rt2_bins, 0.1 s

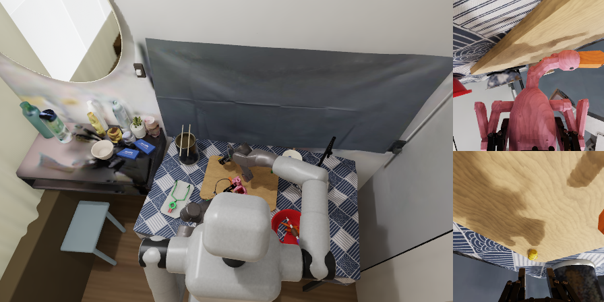R 562 77 68, 40 39 -83, -70 71 0, 29. L 346 -16 123, 57 -74 -36, 82 51 26, 62. Camera -181 10 1243, 56 4 -83, 7 -100 0

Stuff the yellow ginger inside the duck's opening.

0 128 128 129 128 127 128 145 128 128 128 128 128 128 178
